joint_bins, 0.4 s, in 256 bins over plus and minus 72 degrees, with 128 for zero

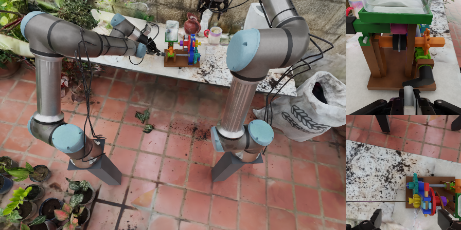R joints 93 -75 69 -84 -88 4, 593 -240 313, 0 3 -100, 2 100 3, 87. L joints 61 -55 95 -154 -128 -126, 616 38 67, -2 -68 -73, -100 2 2, 17. Camera -341 3 944, 49 -4 -87, -4 -100 2

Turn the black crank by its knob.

128 128 128 128 128 128 255 128 128 128 129 128 128 0
